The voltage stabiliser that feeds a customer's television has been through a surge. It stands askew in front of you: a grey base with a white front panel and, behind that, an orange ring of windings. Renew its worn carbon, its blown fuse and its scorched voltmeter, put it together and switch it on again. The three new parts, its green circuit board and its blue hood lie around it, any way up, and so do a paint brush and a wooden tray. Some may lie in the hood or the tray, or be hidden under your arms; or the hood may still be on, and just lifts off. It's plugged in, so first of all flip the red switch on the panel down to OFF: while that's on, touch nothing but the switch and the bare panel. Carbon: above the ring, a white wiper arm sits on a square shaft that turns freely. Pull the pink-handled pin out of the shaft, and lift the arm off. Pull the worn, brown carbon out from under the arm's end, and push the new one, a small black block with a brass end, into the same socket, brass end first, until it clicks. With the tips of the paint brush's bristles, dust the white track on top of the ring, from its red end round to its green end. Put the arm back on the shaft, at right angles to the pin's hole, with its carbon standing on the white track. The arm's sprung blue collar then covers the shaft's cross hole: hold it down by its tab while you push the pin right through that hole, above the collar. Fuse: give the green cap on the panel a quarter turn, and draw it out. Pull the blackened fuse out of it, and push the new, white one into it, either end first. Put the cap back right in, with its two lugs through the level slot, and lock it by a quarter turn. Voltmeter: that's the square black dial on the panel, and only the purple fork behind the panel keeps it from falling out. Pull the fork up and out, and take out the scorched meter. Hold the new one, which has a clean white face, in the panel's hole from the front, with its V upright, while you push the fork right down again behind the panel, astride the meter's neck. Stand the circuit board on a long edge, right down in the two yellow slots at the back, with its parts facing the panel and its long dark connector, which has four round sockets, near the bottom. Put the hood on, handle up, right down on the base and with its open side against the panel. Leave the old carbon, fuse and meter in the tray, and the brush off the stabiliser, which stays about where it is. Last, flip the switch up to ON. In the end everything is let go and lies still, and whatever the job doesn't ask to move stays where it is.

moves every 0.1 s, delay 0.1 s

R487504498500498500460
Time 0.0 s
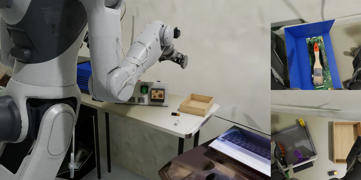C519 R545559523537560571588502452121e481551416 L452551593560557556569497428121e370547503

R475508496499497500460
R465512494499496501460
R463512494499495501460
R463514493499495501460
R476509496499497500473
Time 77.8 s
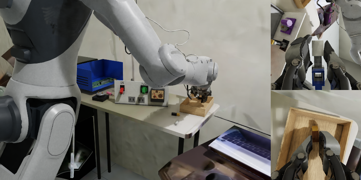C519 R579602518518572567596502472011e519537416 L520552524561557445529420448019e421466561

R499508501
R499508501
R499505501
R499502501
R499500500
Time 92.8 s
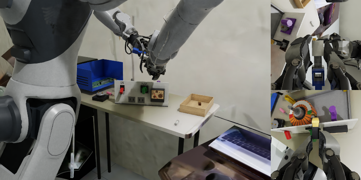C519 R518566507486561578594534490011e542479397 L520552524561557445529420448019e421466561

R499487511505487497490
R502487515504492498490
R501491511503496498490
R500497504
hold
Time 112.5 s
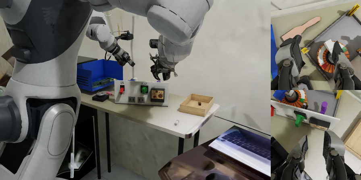C519 R525566497489562578599500514028e522497375 L491566553558568545561499421050e425458556

L477520514501518503500
L475524513501518504500
L474525514501517504500
L476525514501517504500
L476526514501518504500
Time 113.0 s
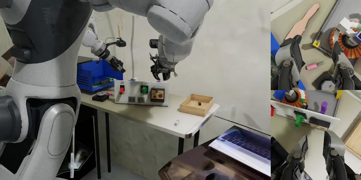C519 R525566497489562578599500514028e522497375 L481577558567571524532502405050e423456558

L478523511502518504500
L479521510502518505500
L483517506501518504500
L484515507501518504500
L487512504501518504500
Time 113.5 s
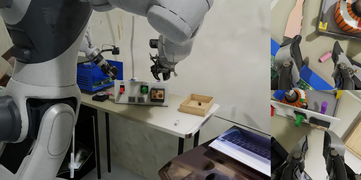C519 R525566497489562578599500514028e522497375 L472586561567575501498503400050e424460558

L489510503502518504500
L490509501502519504500
L490508500501519504500
L492507500501518504500
L493506500501518504500
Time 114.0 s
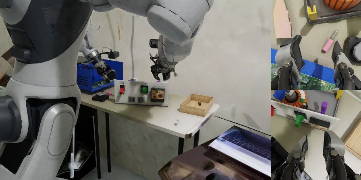C519 R525566497489562578599500514028e522497375 L467591561558579481465503406050e427463557

L493506499501519504500
L492506499502519503500
L495504500501511502500
L496504500501509502500
L495504498501512503500
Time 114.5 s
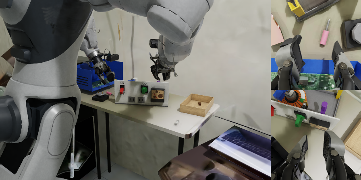C519 R525566497489562578599500514028e522497375 L464593561547582468441502419050e430466555

L496504498500512502500
L496503499500512502500
L494504499501513503500
L495504499501512502500
L498502500501506501500
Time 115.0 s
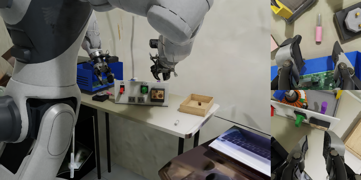C519 R525566497489562578599500514028e522497375 L462595560535584459425500434050e431469553

hold
Le496499503
Le496499504
hold
hold
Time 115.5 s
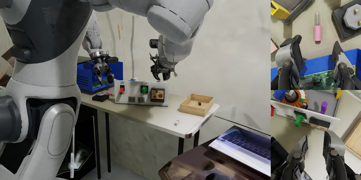C519 R525566497489562578599500514028e522497375 L461595560535585459424500435050e431470554

hold
hold
L502509497500500500481
L505517494500499500481
L505514493499499500487
L505511494
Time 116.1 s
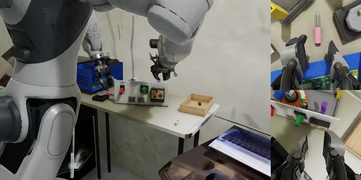C519 R525566497489562578599500514028e522497375 L462599558535585459425499434032e431472554

L505512496
L504513495
L503508496
L502506497e496505504
L503507497e495505505
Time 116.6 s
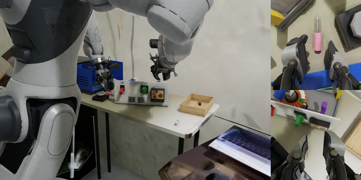C519 R525566497489562578599500514028e522497375 L464603557534585459424499435032e431477554

L502505498
L502504498
L501505499
L502506498
L502507498
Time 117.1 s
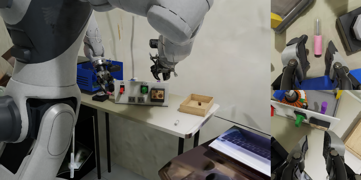C519 R525566497489562578599500514028e522497375 L465606556535584459425499434032e430478555

L502504498
L501502498
L501501499500500500469
L500501499500500500469
L500501499500500500480
